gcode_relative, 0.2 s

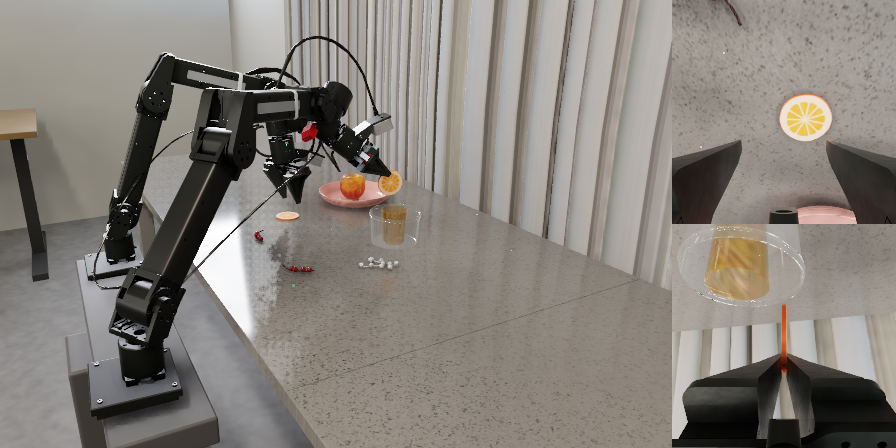R 539 20 146, 78 -12 -62, 16 99 1, 4. L 391 212 57, 12 -8 -99, -11 99 -9, 73. Camera -31 -1004 457, 38 86 -34, 91 -41 0

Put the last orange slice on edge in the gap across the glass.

T1 G91 G1 X-0.5 Y-0.1 Z0.0 A0.0 B0.0 C0.0 S0.0
T2 G91 G1 X-0.3 Y2.6 Z-0.7 A0.5 B1.3 C1.0 S74.3
